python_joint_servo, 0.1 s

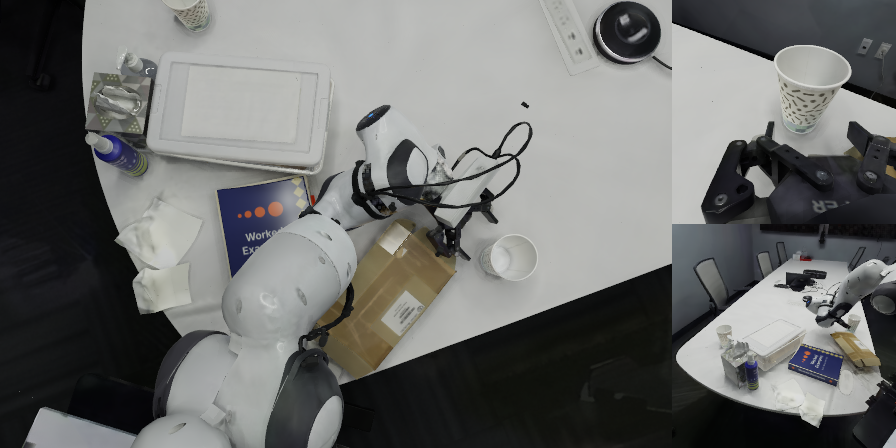R joints 1 88 -27 -49 -30 111 -57, 614 -345 63, -35 -78 -52, -92 39 4, 88. Camera 464 -94 1011, 11 3 -99, 26 -96 0
arm.servo_j([0.014, 1.542, -0.479, -0.864, -0.519, 1.943, -0.989])
arm.gripper.move(0.088)

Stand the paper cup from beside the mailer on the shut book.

arm.servo_j([0.010, 1.533, -0.476, -0.843, -0.529, 1.907, -0.967])
